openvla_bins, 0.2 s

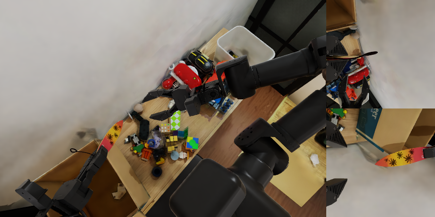R -57 0 719, -88 28 39, -40 -88 -26, 62. L -194 135 583, 25 -60 76, 77 -35 -53, 7. Camera 966, 0 -36 -93

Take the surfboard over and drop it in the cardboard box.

131 126 125 128 128 128 147 116 144 114 138 133 117 0
